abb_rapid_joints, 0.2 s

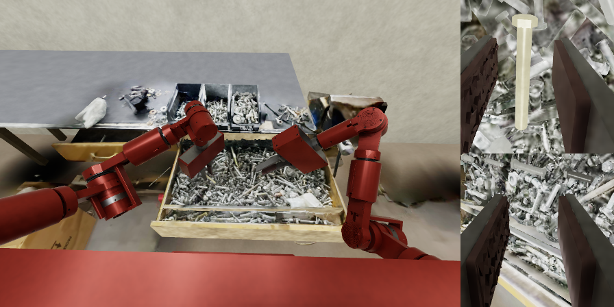R joints 136 -100 -79 -81 36 121 20, 440 -90 -15, 0 71 -71, 0 -71 -71, 22. L joints -134 -106 149 -69 -32 104 -117, 483 101 -122, -1 0 -100, 80 -60 0, 24. Torso joints 447. Base. Head 0 51. Camera 113 2 485, 61 2 -79, 3 -100 -1
T_ROB_R: MoveAbsJ [136.3,-100.1,-78.8,-80.9,35.9,121.3,19.8], vmax, fine, tool0;
T_ROB_R: g_MoveTo 21.8;
T_ROB_L: MoveAbsJ [-134.4,-105.5,149.3,-69.2,-31.6,104.2,-116.7], vmax, fine, tool0;
T_ROB_L: g_MoveTo 24.3;
Set_torso [447.4];
Set_base [0.0,0.0,0.0];
Set_head [0.0,51.5];

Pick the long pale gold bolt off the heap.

T_ROB_L: MoveAbsJ [-134.1,-105.5,149.4,-68.9,-31.4,103.7,-116.6], vmax, fine, tool0;
T_ROB_L: g_MoveTo 22.2;
Set_base [0.0,0.2,0.0];
